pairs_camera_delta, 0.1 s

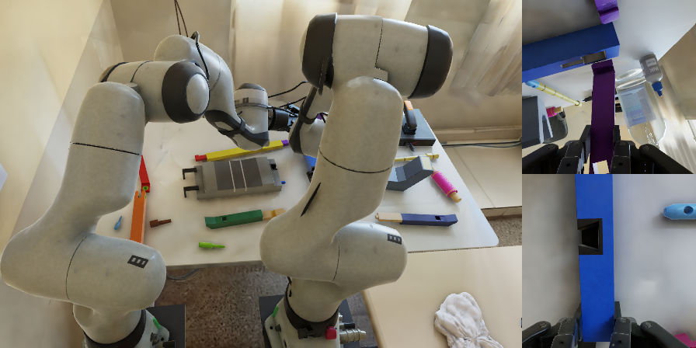R 202 53 1198, -7 67 74, 98 -10 19, 31. L 170 -168 1251, 87 5 49, -19 -89 42, 26. Camera 922, 7 -67 -74

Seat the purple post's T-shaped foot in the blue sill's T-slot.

R: grip=-31 | L: position x=-4 y=+0 z=-6 rotation rx=-0.7 ry=+0.6 rz=+0.7 grip=-26
